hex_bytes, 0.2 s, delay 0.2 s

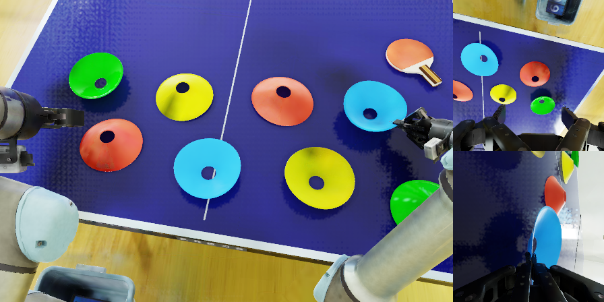R 476 957 590, -53 59 61, -34 -81 48, 3. L -341 604 387, -1 88 48, -100 -1 -1, 88. Camera 1023, -2 88 47, 100 3 0

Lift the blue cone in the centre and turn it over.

81D8817CC8018AF95EFF6800800800800800800000
